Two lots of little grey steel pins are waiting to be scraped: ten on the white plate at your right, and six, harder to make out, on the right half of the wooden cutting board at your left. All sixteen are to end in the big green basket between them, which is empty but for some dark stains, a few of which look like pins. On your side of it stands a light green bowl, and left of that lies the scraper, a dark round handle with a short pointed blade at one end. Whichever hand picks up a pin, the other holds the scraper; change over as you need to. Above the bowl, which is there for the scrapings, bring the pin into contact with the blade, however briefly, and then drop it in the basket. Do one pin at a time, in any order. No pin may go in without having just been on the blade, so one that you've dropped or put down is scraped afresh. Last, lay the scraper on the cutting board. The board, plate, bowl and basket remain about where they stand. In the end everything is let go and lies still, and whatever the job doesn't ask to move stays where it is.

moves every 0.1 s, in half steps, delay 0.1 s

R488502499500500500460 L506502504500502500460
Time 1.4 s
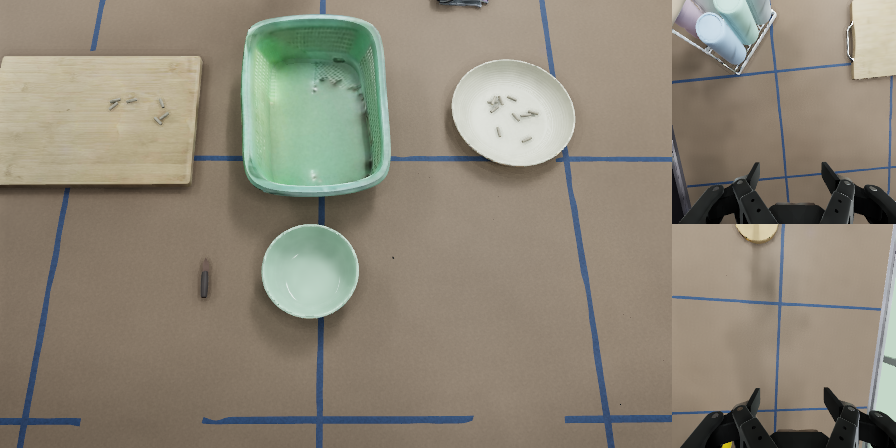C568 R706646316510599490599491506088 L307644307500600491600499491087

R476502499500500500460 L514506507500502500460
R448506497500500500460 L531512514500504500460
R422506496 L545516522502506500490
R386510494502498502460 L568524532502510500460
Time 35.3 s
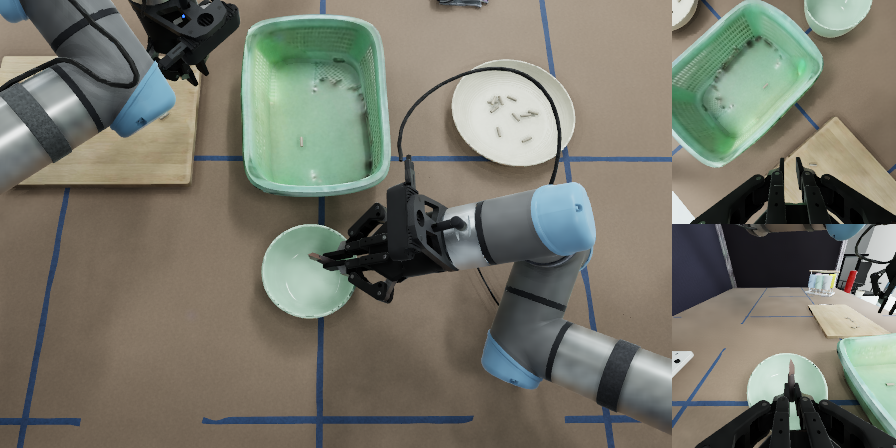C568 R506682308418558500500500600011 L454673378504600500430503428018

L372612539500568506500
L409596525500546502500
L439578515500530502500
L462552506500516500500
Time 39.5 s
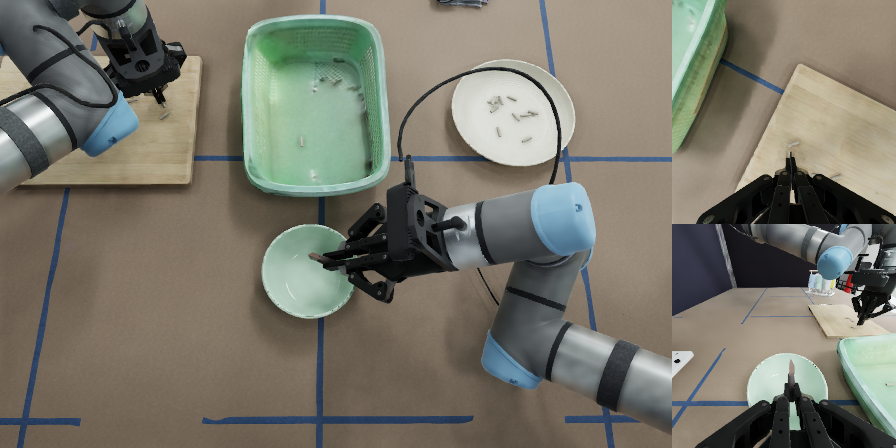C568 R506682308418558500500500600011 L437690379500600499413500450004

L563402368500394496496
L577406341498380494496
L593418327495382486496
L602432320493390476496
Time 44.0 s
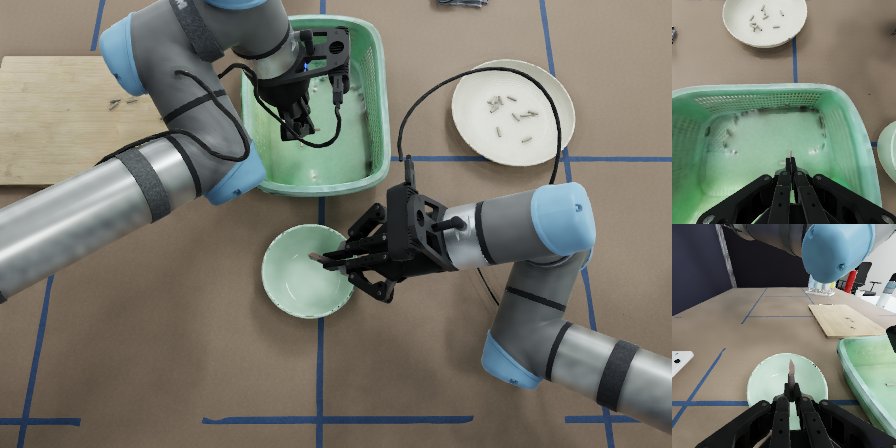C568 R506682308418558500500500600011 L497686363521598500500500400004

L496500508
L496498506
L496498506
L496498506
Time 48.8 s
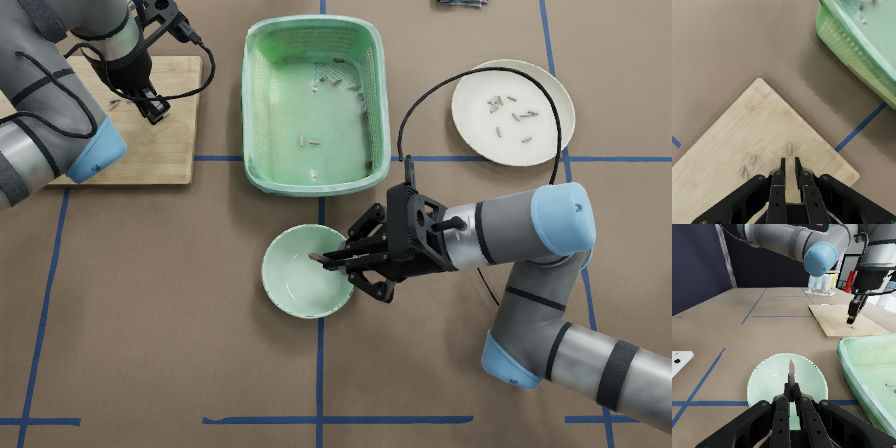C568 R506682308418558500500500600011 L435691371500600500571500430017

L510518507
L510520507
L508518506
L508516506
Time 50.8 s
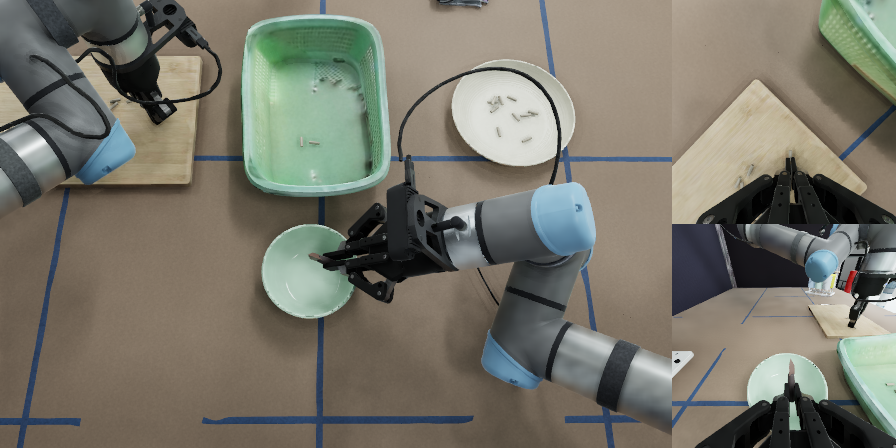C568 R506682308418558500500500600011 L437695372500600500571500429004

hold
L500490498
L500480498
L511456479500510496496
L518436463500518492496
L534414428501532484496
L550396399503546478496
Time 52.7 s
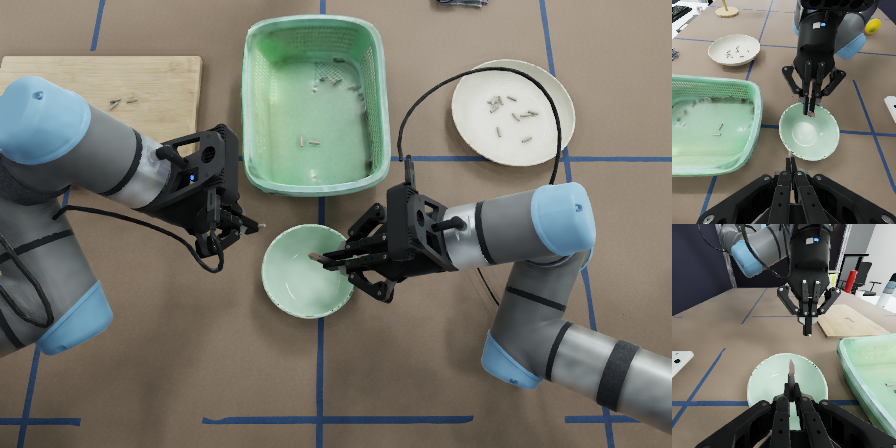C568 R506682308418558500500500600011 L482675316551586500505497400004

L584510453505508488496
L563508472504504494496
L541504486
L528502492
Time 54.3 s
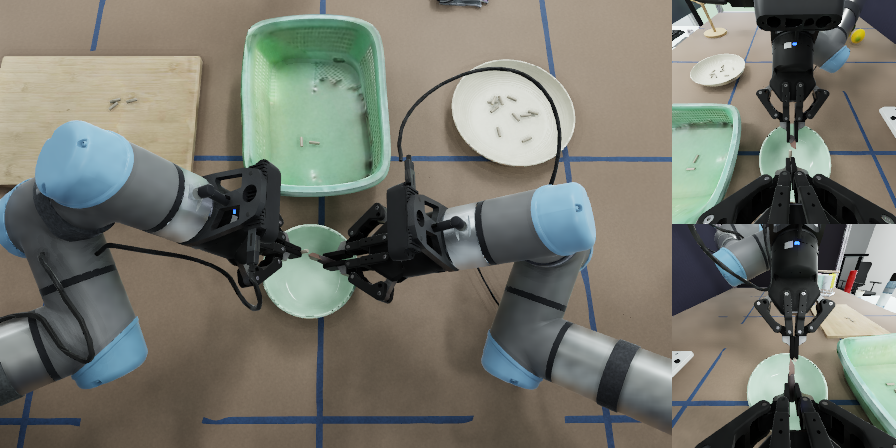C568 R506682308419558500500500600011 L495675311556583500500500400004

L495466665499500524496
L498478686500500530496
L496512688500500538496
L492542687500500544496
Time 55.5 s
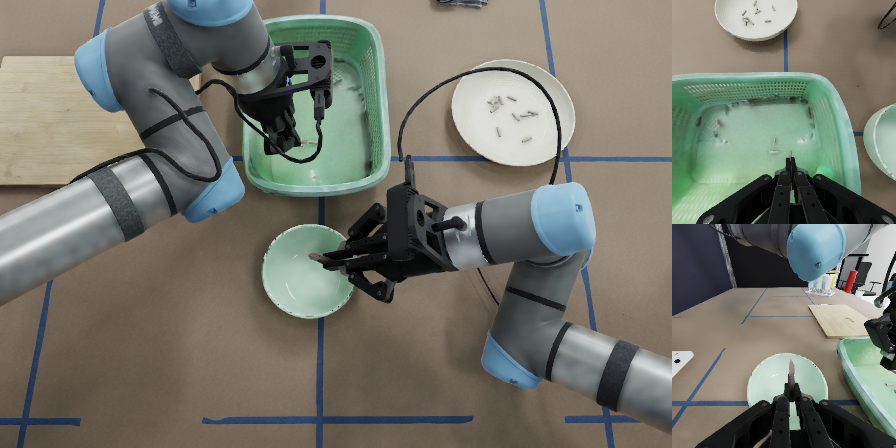C568 R506682308418558500500500600011 L492686357522598499500500400004

L496500508
L496498506
L496498506
L496496506
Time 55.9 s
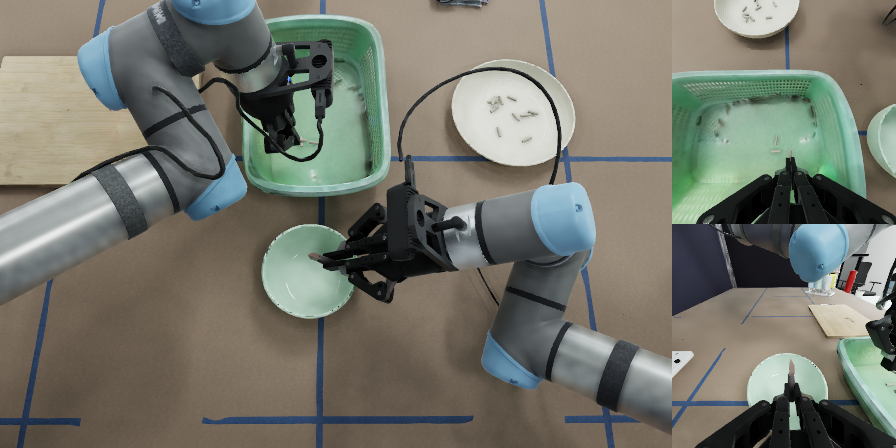C568 R506682308418558500500500600011 L492686358521598500500500400004

L496496506
L496496506
L498496506
L498496504
L498498504
L498498504
L498498504
L498498504
L498498504
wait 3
L500498500500500500514
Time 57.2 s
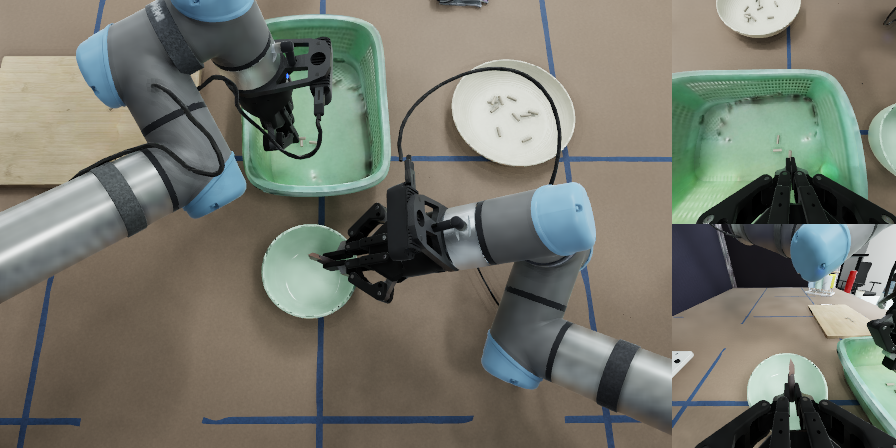C568 R506682308418558500500500600011 L491686359521598500500500400004

L500500498500500500513
L494488500502508502513
L486474503504518502513
L466446510508540506507
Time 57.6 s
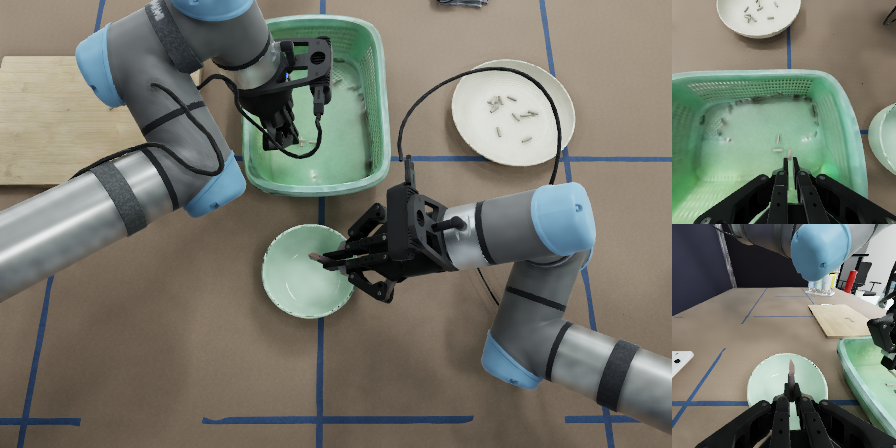C568 R506682308418558500500500600011 L492685359521598500498500400017

L447424517512562507500
L421412524517590511500
L404404531519612513500
L388424536521632515500
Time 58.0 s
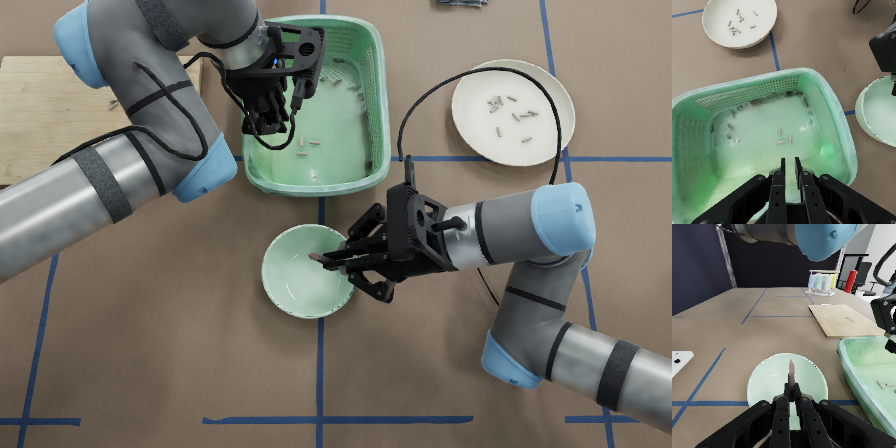C568 R506682308418558500500500600011 L487677361519598500475505403017

L376444541521644517500
L370468543519654517500
L364486544517660517500
L362498546513664517500
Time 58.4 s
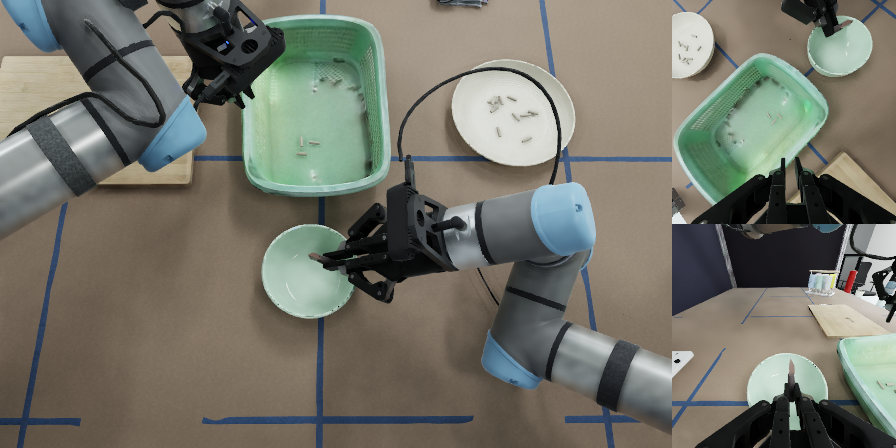C568 R506682308418558500500500600011 L473669366512599500427509432017

L358506548511670517500
L354518548509674518500
L351528550507678516500
L345548553507684514500
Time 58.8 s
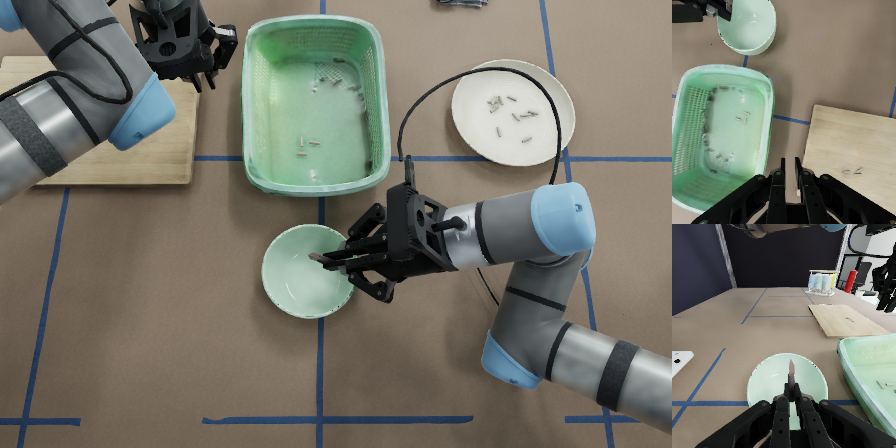C568 R506682308418558500500500600011 L457669372505600500400505496017

L343564553505688512500
L345584553502684508500
L349600550502682506500
L366606545500660504500
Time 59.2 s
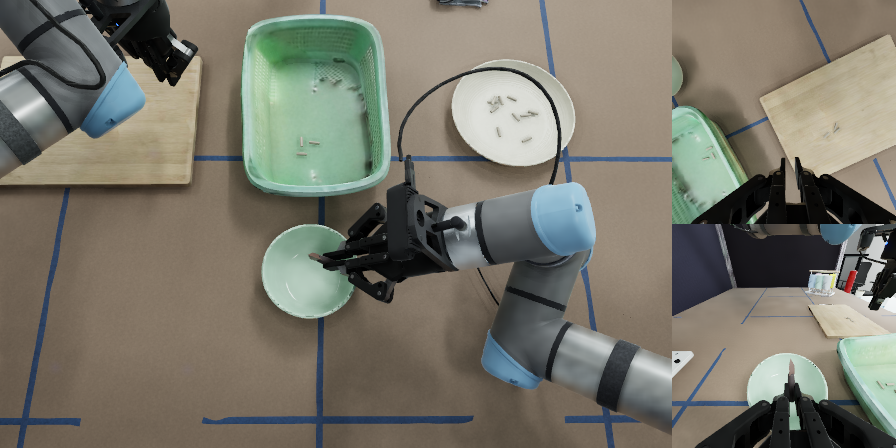C568 R506682308418558500500500600011 L442675378501600500418501557017

L384608536500638502500
L413594525500600502500
L441576513500564500500
L464552506500534500500
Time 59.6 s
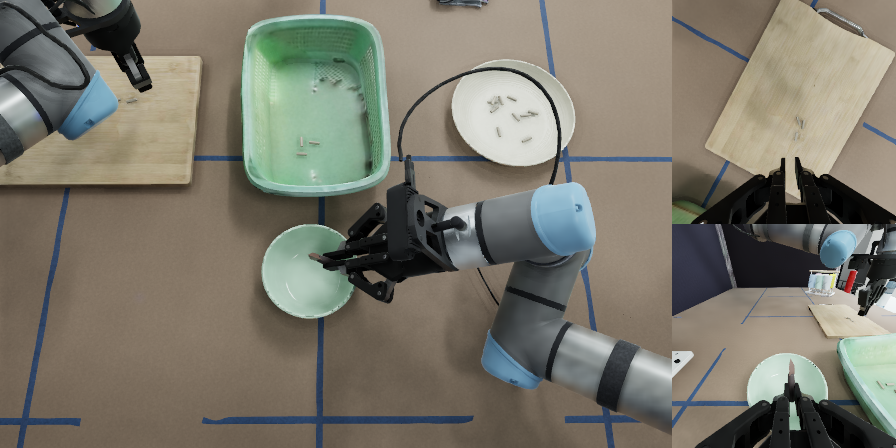C568 R506682308418558500500500600011 L430687382500600500458500591017

L480532501500518500500
L488520499500508500500
L494512496
L496510496
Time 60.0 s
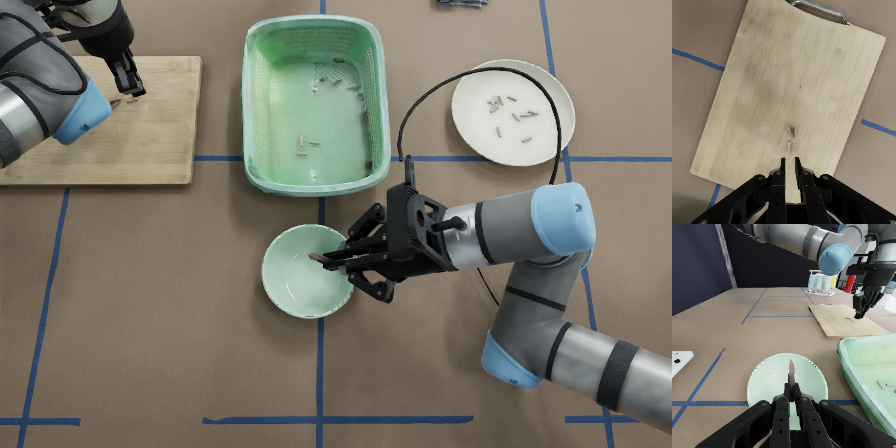C568 R506682308418558500500500600011 L428690383501600500465500594017

L498508494
L498508494
L498506494
L498506494
L498506494
L498506494
L498506494
L498506494
L500506494
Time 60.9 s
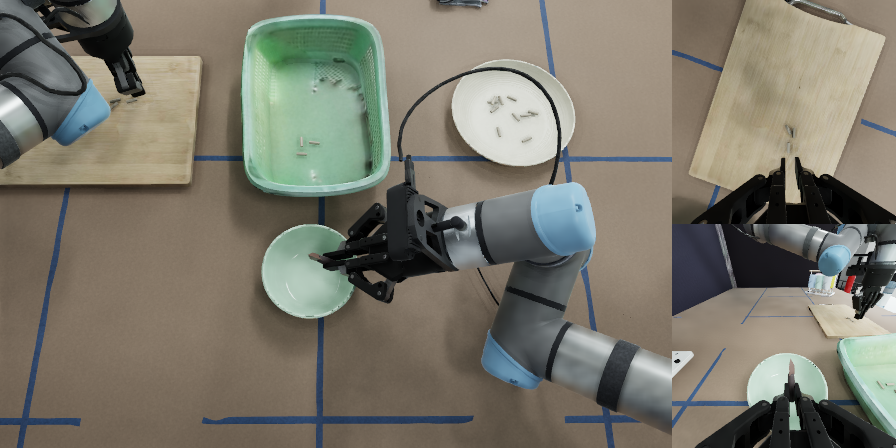C568 R506682308418558500500500600011 L428690383500600500465500594017

L500504496
hold
hold
hold
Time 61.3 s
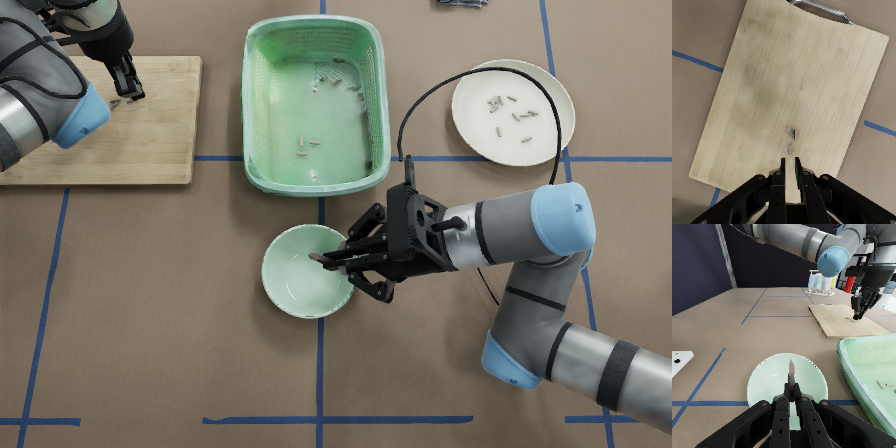C568 R506682308418558500500500600011 L427691382500600500465500594017

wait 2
L500502502
L498504502
L496510502
L494516500500502500500
L494518500
L494522500
L496518500
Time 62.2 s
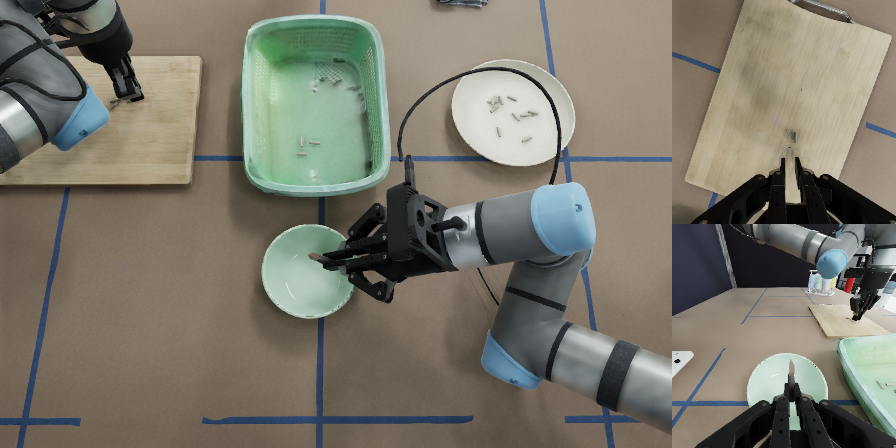C568 R506682308418558500500500600011 L426693382500600500465500594017

L498516500
L502510500
L504506502
L504504502500502500483
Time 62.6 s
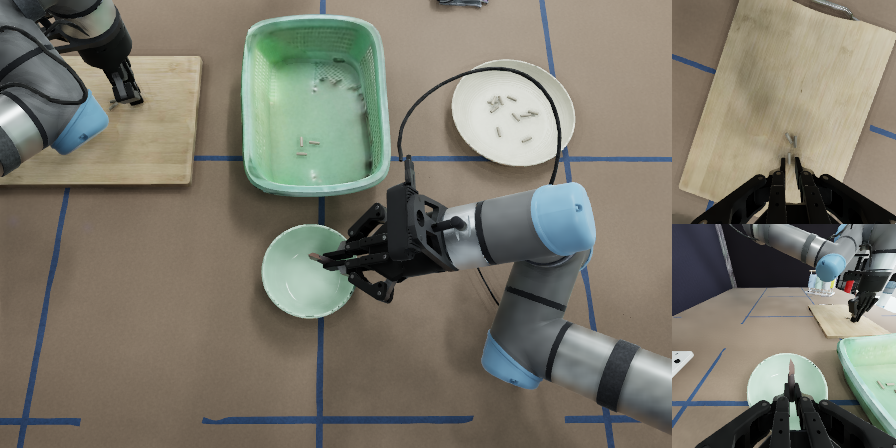C568 R506682308418558500500500600011 L426695382500600500466500594017

L504500502500500500483
L504500502500500500483
hold
L504500500500500500492
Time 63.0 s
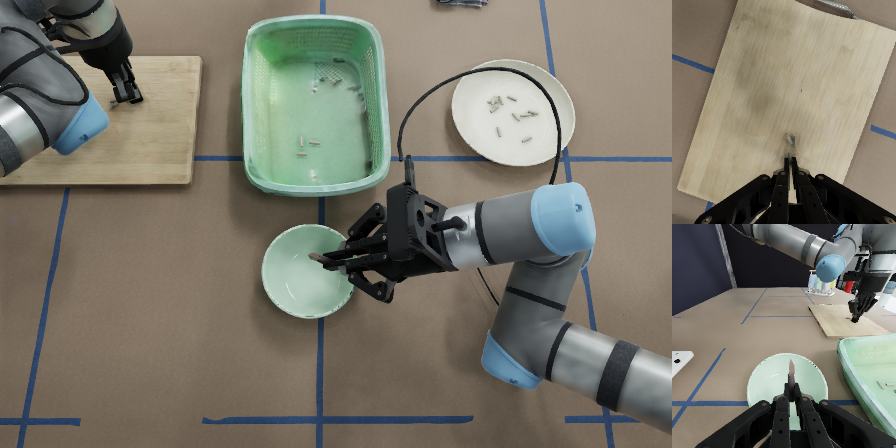C568 R506682308418558500500500600011 L426695382500600499466500594004

hold
hold
hold
hold
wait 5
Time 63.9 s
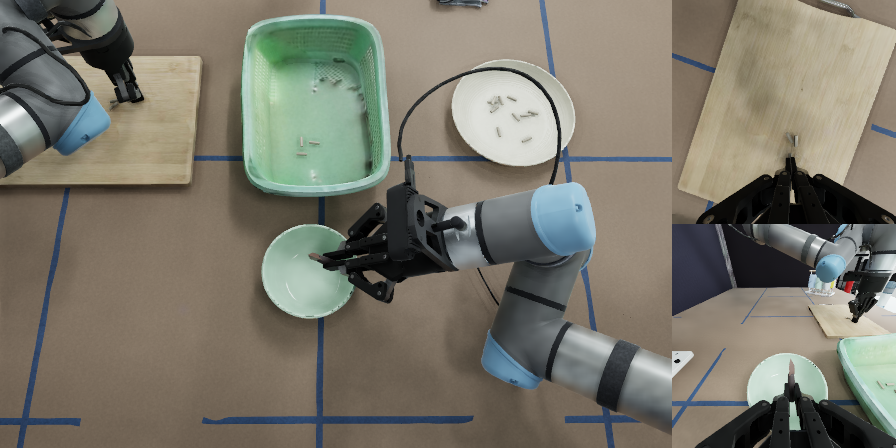C568 R506682308418558500500500600011 L426695382500600499466500594004

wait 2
L498490500
L498480500
L504462492500484500496
L505450486500470500496
L508440471500438500496
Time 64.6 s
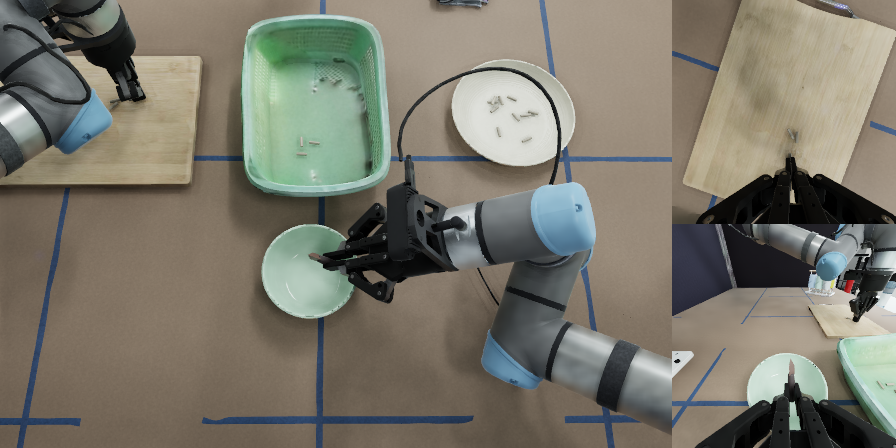C568 R506682308418558500500500600011 L427693382500600499464501593004

L518436459500414500496
L525440445500386500496
L530446434500366500496
L536452426500352500496
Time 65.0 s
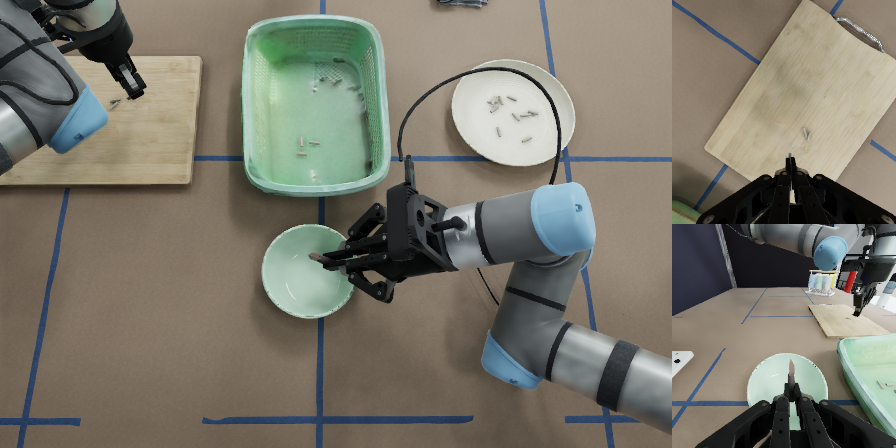C568 R506682308418558500500500600011 L430685377500600500432500573004

L540458420498344498496
L540458420498340498496
L542460418498340498496
L542460418498338498496
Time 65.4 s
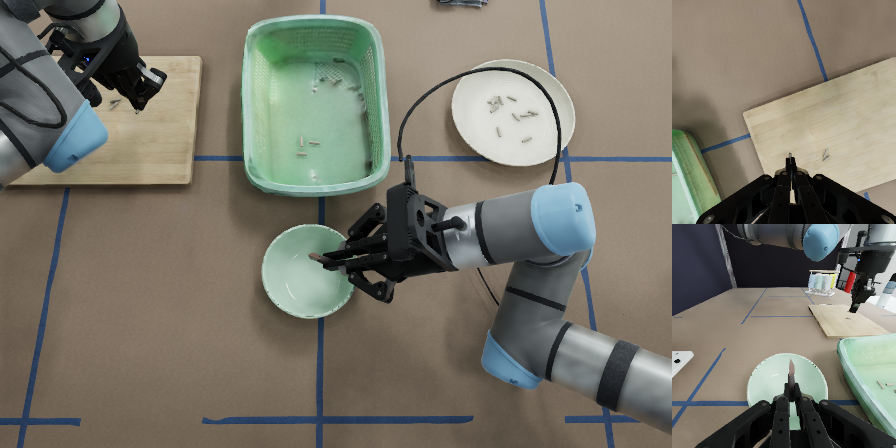C568 R506682308418558500500500600011 L435680369501600500403501525004

L542460418498338500496
L551464411496344496496
L559468405493348490496
L578476392491362480496
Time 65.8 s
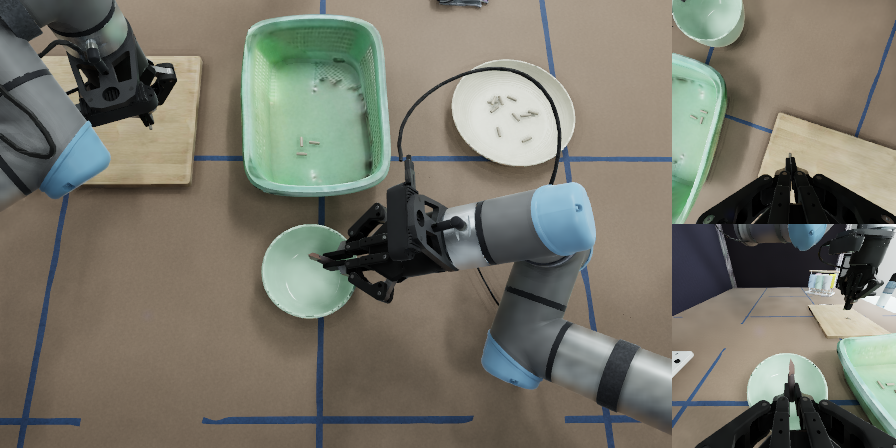C568 R506682308418558500500500600011 L441674358502600500412502453004

L595484379488374469496
L619492363484392457496
L636500352481404447496
L648504344477414441496
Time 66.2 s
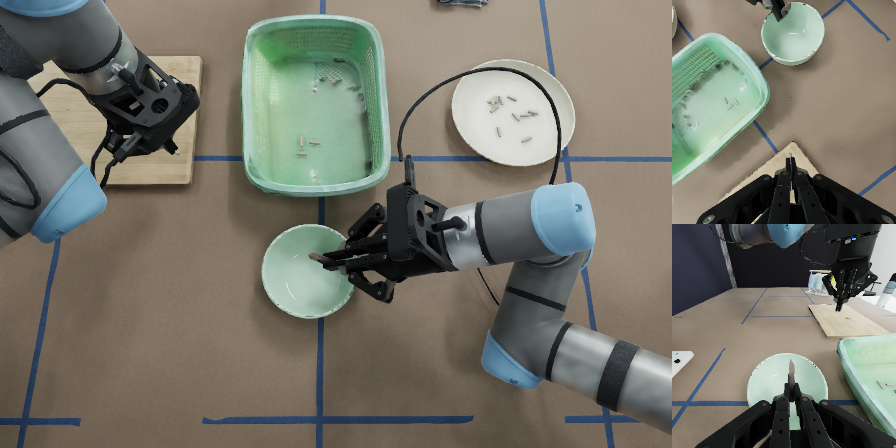C568 R506682308418558500500500600011 L454673343516599500447509415004

L653506337474420437496
L655508339471428440496
L654508343469434440496
L645510364471446450496
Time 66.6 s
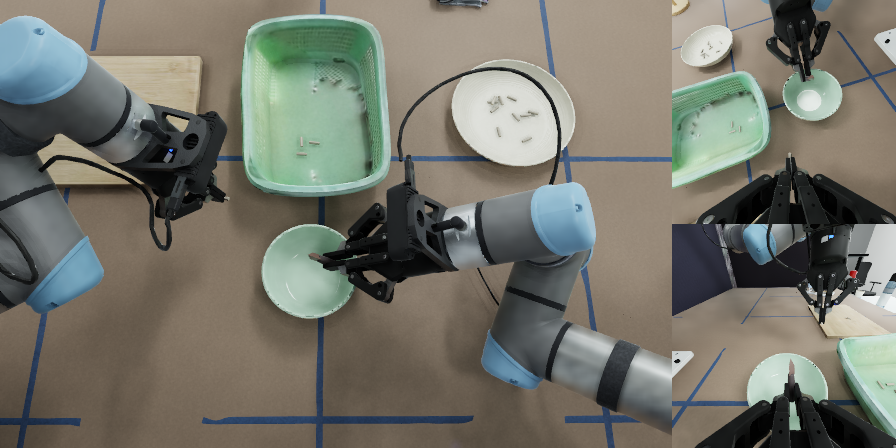C568 R506682308418558500500500600011 L473674325541591500480509402004

L636512382476456457496
L615514413482470471496
L597514439487482483496
L576510462493490490496
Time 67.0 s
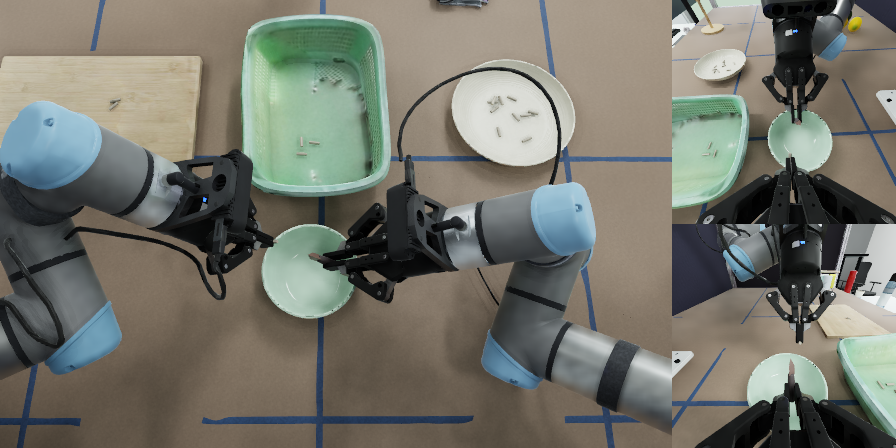C568 R506682308418558500500500600011 L489675311555583500498501400004

L557506479496494494496
L537504490
L524502495
L514502497
